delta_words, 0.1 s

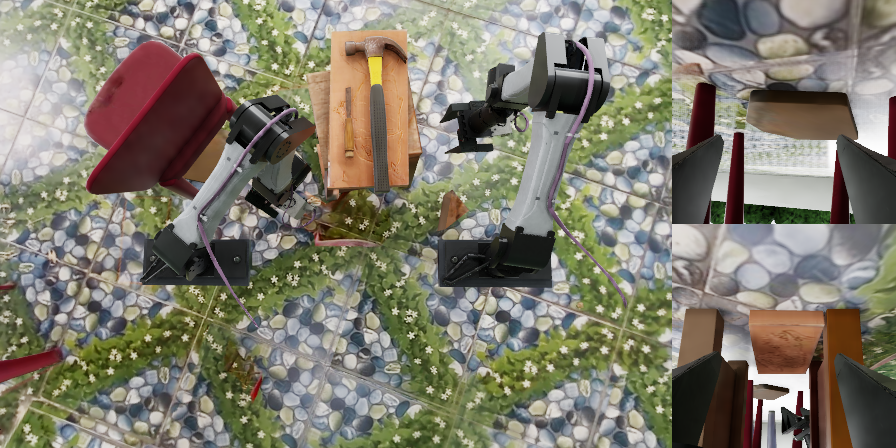R 276 1043 339, -24 97 -4, 14 -1 -99, 87. L -252 1068 224, -28 93 25, -57 5 -82, 85. Camera 1161, -4 100 9, 100 4 0

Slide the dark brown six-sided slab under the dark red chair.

done
